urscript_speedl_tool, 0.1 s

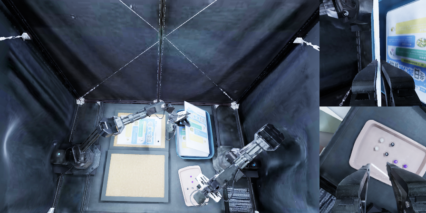R 260 1108 23, -24 95 -19, -63 0 78, 26. L 204 1034 384, 74 58 -35, -61 79 0, 1. Camera 1238, 3 90 44, 100 -3 0

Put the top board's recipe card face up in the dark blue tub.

speedl(in_tool([0.000, 0.000, 0.000, 0.00, 0.00, 0.00]), a=5) # right
rq_move(152) # right
speedl(in_tool([-0.021, 0.114, 0.100, 0.01, -0.06, -0.01]), a=5) # left
rq_move(255) # left
